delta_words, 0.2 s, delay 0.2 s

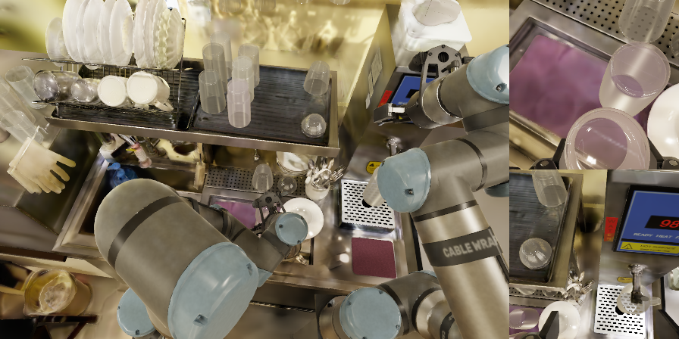R 328 538 465, 1 87 49, 100 0 -3, 88. L 43 968 389, -16 91 39, 93 0 37, 68. Camera 1090, 1 85 53, 100 -1 0

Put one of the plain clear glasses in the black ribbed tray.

L right 1 up 35 away 1 tipaway 0 close 41
